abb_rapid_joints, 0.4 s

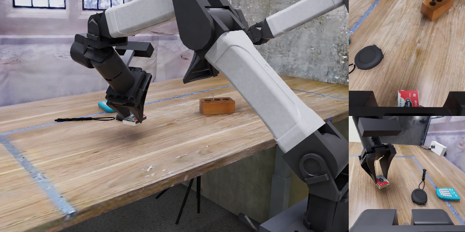R joints 21 131 103 2 -45 -29, 532 64 117, 34 88 -32, 94 -30 17, 0. L joints 11 139 123 -64 43 75, 508 262 52, 26 -65 -71, -93 -38 0, 35. Camera -214 717 321, 74 -60 -30, -63 -78 0
T_ROB_R: MoveAbsJ [21.0,131.1,102.7,2.0,-44.9,-29.5], vmax, fine, tool0;
T_ROB_R: g_MoveTo 0.0;
T_ROB_L: MoveAbsJ [11.1,138.7,123.4,-64.1,43.4,74.7], vmax, fine, tool0;
T_ROB_L: g_MoveTo 34.5;

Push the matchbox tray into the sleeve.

T_ROB_R: MoveAbsJ [20.9,131.0,102.3,2.7,-44.7,-28.9], vmax, fine, tool0;
T_ROB_L: MoveAbsJ [11.5,143.1,119.5,-58.7,44.3,74.4], vmax, fine, tool0;
T_ROB_L: g_MoveTo 30.3;
